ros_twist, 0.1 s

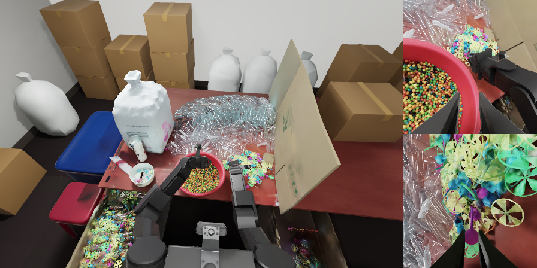R 664 -165 59, 66 -8 -74, -74 -20 -64, 16. L 565 18 249, 48 -66 -58, -41 -75 52, 23. Camera -87 17 1206, 67 4 -74, 6 -100 0

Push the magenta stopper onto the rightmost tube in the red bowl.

right_twist: {linear: {x: -0.040, y: -0.018, z: 0.087}, angular: {x: -0.32, y: -0.34, z: 0.58}}
right_gripper: {position: 0.011}
left_twist: {linear: {x: 0.000, y: 0.000, z: 0.000}, angular: {x: 0.00, y: 0.00, z: 0.00}}
left_gripper: {position: 0.024}
